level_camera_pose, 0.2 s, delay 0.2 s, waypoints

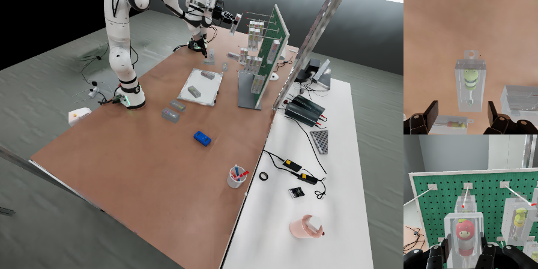R 258 400 1289, 96 25 -13, -13 0 -99, 45. L 90 793 1576, 47 88 -3, 3 2 100, 72. Camera 876, 4 80 60, 100 -6 0
R565600572596525487487500401045 L523698644547588497503502600072

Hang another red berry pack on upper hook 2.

R567601574596523487486501401005 L523699646547588498503500600072
